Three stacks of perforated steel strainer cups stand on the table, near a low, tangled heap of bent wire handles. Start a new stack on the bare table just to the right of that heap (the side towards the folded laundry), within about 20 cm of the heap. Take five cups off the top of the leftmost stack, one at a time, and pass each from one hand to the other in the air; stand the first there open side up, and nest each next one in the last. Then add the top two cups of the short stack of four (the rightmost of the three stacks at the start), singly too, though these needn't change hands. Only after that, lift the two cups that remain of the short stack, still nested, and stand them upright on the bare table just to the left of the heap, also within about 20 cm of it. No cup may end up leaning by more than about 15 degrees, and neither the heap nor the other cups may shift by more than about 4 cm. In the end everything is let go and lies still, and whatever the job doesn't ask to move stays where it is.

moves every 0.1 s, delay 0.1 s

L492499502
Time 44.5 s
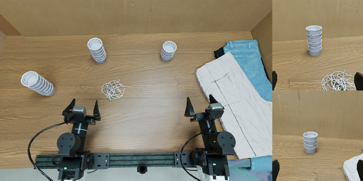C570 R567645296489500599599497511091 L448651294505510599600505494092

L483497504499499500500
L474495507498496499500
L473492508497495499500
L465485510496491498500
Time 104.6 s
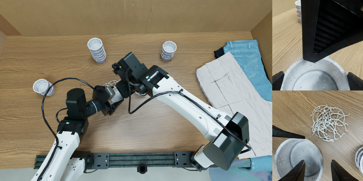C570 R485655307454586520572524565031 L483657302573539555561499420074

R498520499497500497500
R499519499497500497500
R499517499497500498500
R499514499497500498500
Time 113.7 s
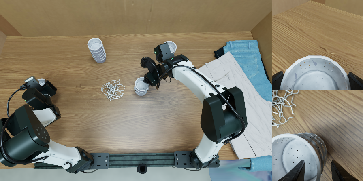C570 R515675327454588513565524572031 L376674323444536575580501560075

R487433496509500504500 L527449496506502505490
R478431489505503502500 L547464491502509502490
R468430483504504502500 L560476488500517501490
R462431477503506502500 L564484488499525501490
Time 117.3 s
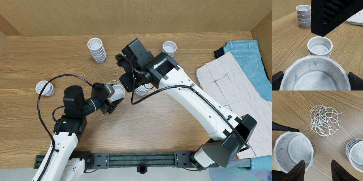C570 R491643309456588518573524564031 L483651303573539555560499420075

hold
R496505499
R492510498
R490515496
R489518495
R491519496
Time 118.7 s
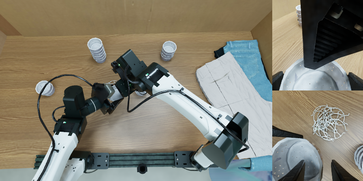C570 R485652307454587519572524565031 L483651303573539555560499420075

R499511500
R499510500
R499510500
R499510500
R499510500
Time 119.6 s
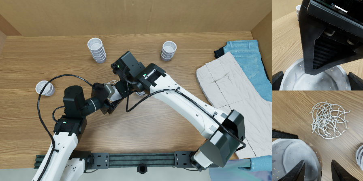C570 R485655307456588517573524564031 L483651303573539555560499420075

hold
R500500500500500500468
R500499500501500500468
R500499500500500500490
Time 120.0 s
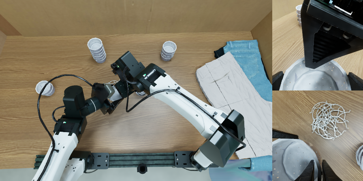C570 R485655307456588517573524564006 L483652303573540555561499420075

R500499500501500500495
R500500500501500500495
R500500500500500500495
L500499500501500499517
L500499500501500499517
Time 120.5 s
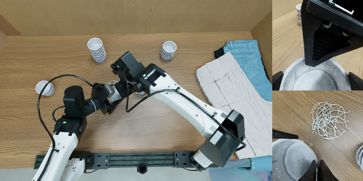C570 R485655307456588518573524564006 L483652303573540555561499421079

R507499505 L491499496501500499512
R514499510 L483499492
R524498518500499501495 L469499491500499500500
R533498524501498501495 L460499493502498500500
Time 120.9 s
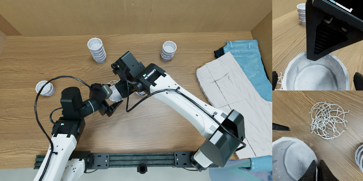C570 R487655309457588519574523563006 L478652301572541556563496422090

R541495528502494502495 L452496500504490501500
R543493527502491502495 L449490505507484501500
R543491526503488503495 L448490509506476502500
R539490526504487504495 L448496510503471501500
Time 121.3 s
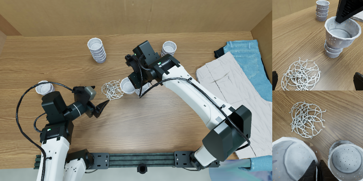C570 R503656319458589519574521564006 L461651302561539570576499435090

R531493524504487505495 L446502512500467500500
R526497523504487505495 L441505514497463498500
R514505517504489505495 L438506511496461498500
R506511512503491505495 L435506508496460497500
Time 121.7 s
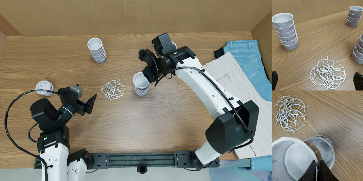C570 R514659326457589517569520570006 L446650306535537586593502462090

R500513505502494505495 L433505501497459498500
R501519499499496504495 L432505496497458498500
R502517498498497503495 L433505488498457498500
R502512499498498503495 L433503483499457499500
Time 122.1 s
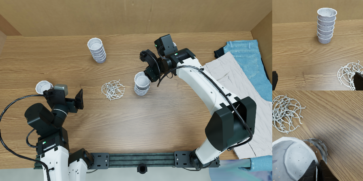C570 R513664328454587518565519574006 L428651306500539592600500500090

R501505500498498503495 L435503476499457499500
R501502500498499503495 L436502471499457499500
R501500500499499503495 L439502465499457499500
R501499500499499503495 L442504460498456499500
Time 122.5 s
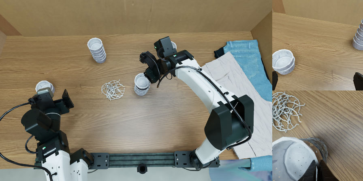C570 R513665327454587518565519574006 L411650299465538586593500538090

R502499500499499503495 L445505455498457499500
R501499500499499503495 L447505451499458499500
R501499500499499503495 L452504452499465500500
L457504455499472500500
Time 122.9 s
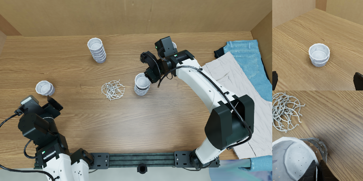C570 R514665328453586517564520574006 L396651287436539566572500569090

L466504462498482500500
L474505470498489499500
L484504480498496499500
L491504488
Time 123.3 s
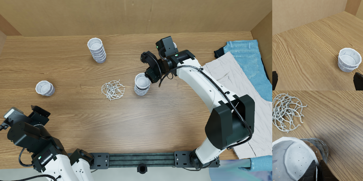C570 R514665327451586516563522574006 L386651276425539554558500582090

L496504495
L498503498
L498503498
L497503497
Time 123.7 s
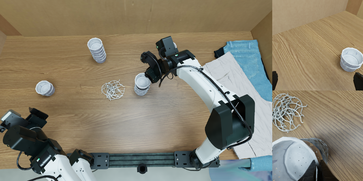C570 R514665327451586516563522574006 L385651275426539555560499580090

L497503497
L498502498
L499501498
L499501498
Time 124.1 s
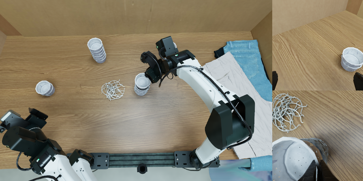C570 R514665327451586516563522574006 L385651275426539555560501580090

hold
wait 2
R500504500499500499495
R501507500498500499495
R501510500497500498495
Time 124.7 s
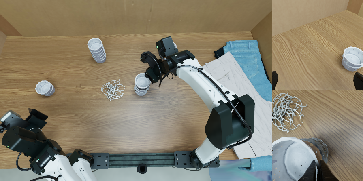C570 R514666327452586516563522574006 L385651274426539554560501580090

R501510500497500498495
R500508500
R500506500498500499495
R500504500
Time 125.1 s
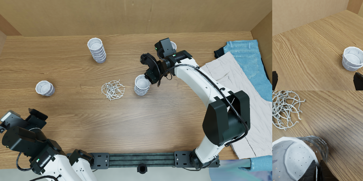C570 R514670327453587513564524573006 L385651274426539554560501580090

R500504500
hold
hold
hold
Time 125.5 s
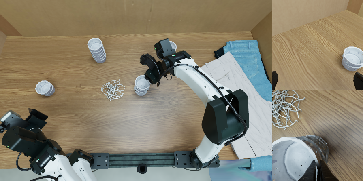C570 R514671327453588512564524573006 L385651274426539554560501580090

hold
R500500500500500499527
R500500500500500499527
R500500500500500499518
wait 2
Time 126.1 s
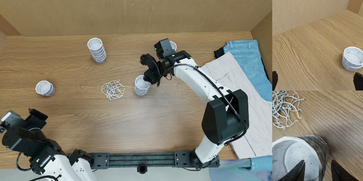C570 R514671327453588512564524573031 L385651274426539554560501580090

hold
R500493501502500500500
R499485501503500501500
R499471501507500503500
R498457502511500505500
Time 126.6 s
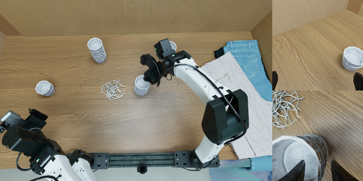C570 R514671327454588512564524573031 L385651274426539554560501580090

R507449512511502505500
R516447520509504504500
R529458535507514503500
R535465545509522504500
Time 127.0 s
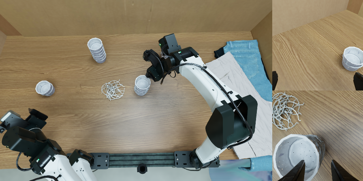C570 R519660331453586519568521571031 L385651274426539554560501580090

R539477547507528504500
R541482547505533504500
R542484548504535504500
R543488549503537504500
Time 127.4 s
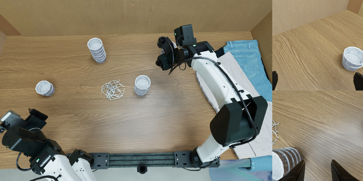C570 R532656345459583538585519549031 L385651274426539554560501580090

R544491549503537504500
R545492549503538504500
R544492548503537503500
R542493546504536503500
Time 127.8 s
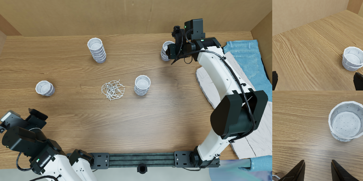C570 R546658359473582550596521517031 L385651274426539554560501580090

R535499540504529503500
R529505534504523502500
R519509526503515502500
R511510519503510501500
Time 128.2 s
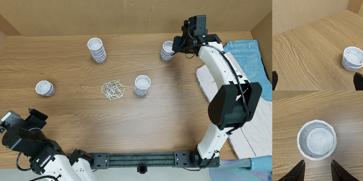C570 R554663369484581556597523494031 L385651274426539554560501580090

R506504515503506501500
R505500511504504501500
R504497509503504501500
R505495506503503500500
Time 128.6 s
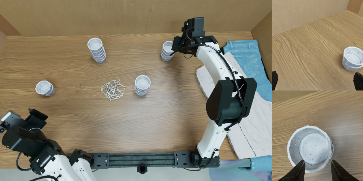C570 R555665372485580558597523492031 L385651274426539554560501580090

R505497504501503500500
R505497504501503500500
R504496504502503500500
R504496504502503500500
R504496504
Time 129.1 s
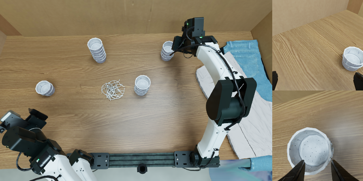C570 R555665372486580558597523491031 L385651274426539554560501580090

R503497503
R502497502
R501497502
R500497501
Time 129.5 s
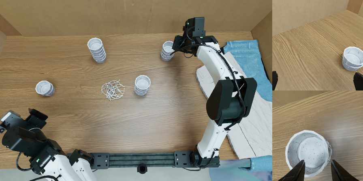C570 R556665373487580559597523489031 L385651274426539554560501580090

R500498501
R500497501
R500498501
R499498501
R499498501
R499498501
R500498501
R500498501
R499498501
R500498501
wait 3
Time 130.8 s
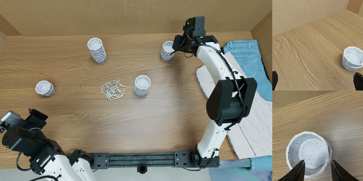C570 R556664374487579560597524489031 L385651274426539554560501580090

R501505503
R502509507
R502515509
R503522508
R502523506
R501521505
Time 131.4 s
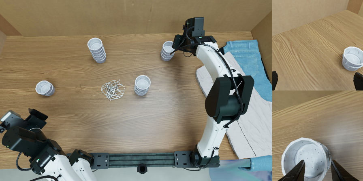C570 R557669377488579560597524489031 L385651274426539554560501580090

R500517504
R500515503
R500515501
R500515500
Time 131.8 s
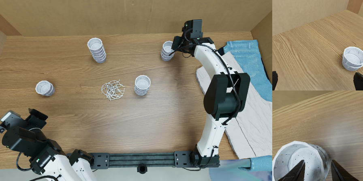C570 R557672379488578561596524489031 L385651274426539554560501580090

R500515498
R500516496497498500500
R500515496497498500500
R500514495497499500500
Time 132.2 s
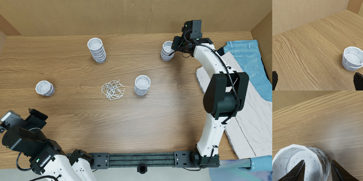C570 R558673379488578561596524488031 L385651274426539554560501580090

R499513495497498500500
R499512495497498500500
R499512495497498500500
R499512495497498500500
R499511495497499500500
R499509495
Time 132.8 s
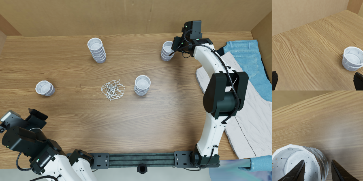C570 R558675379488579561597523489031 L385651274426539554560501580090

R499507496
R499506496
R499505496
R499504497
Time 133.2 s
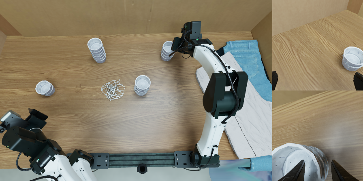C570 R558676379488579560597524489031 L385651274426539554560501580090

R499502498
hold
hold
hold
R499500499500500500468
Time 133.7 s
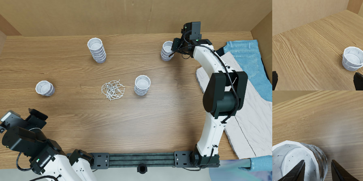C570 R558676378488580559597523489031 L385651274426539554560501580090

R499500500500500500468
R499500500500500500490
R500499500500500500495
R500499500500500500495
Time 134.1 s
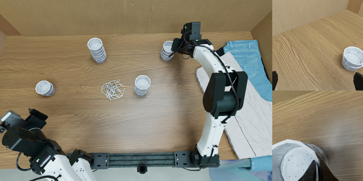C570 R558676378488580559597523489005 L385651274426539554560501580090

R500499500500500500495
R499492501502500500495
R499485502503500500495
R499471502506500500495
R500457503509500500495
R499441503512500501495
R499425503515500501495
R490421492514497501495
R481425481510494500495
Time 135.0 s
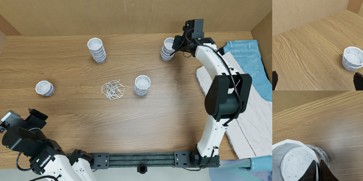C570 R558665378487575565596525490005 L385651274426539554560501580090

R469442466506485499495
R456455458505475499495
R449467451504468499495
R449471450504464499495
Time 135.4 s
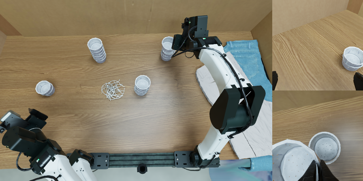C570 R548655365477576561597524508005 L385651274426539554560501580090

R449472449505463499495
R448472449505462500495
R449472450506463500495
R451473452506464501495
